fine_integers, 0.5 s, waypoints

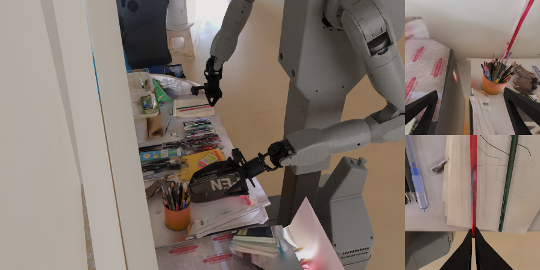R 297 -441 36, 4 1 -100, 0 -100 -1, 4. L 453 298 256, 90 0 -43, 0 -100 0, 89. Base. Head -25 62. Camera 814 1452 1469, -19 -75 -64, -97 24 0
29712,-44069,3640,-31298,-65,-664,410,45334,29801,25591,26549,49,16748,8903,0,0,0,-4315,10773

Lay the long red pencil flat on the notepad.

29741,-45639,2819,-31361,-52,-659,0,45335,29802,25598,26552,36,16764,8886,0,0,1,-4315,10764
